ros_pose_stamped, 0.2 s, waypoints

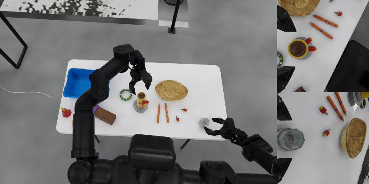R 390 -418 57, 49 51 -71, 72 -69 -1, 83. L 498 55 247, -22 -13 -97, -50 86 0, 78. Camera -26 35 1298, 44 3 -90, 9 -100 1
right_pose: {position: {x: 0.3895, y: -0.4176, z: 0.0574}, orientation: {x: -0.850, y: -0.363, z: -0.351, w: 0.153}}
right_gripper: {position: 0.0830}
left_pose: {position: {x: 0.4984, y: 0.0549, z: 0.2466}, orientation: {x: 0.259, y: -0.957, z: 0.035, w: 0.125}}
left_gripper: {position: 0.0778}

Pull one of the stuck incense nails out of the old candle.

right_pose: {position: {x: 0.3895, y: -0.4175, z: 0.0575}, orientation: {x: -0.850, y: -0.362, z: -0.351, w: 0.153}}
right_gripper: {position: 0.0840}
left_pose: {position: {x: 0.4962, y: 0.0531, z: 0.2351}, orientation: {x: 0.255, y: -0.958, z: 0.035, w: 0.126}}
left_gripper: {position: 0.0777}
